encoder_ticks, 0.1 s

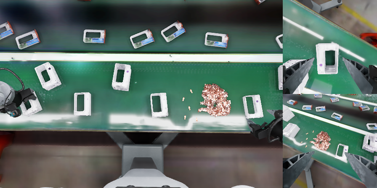R joints -28 37 -6 -126 67 20 20, 245 -400 180, 51 21 -84, 37 -93 0, 82. L joints 12 -5 20 -87 41 -49 -39, 300 493 58, -2 0 -100, -47 88 1, 81. Camera 166 13 1000, 18 0 -98, 1 -100 0
1731,2473,1975,615,2812,2278,2280,82,2184,1990,2270,1063,2516,1492,1600,81

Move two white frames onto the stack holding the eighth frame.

1731,2473,1975,615,2812,2278,2280,82,2147,2013,2242,995,2461,1479,1508,83
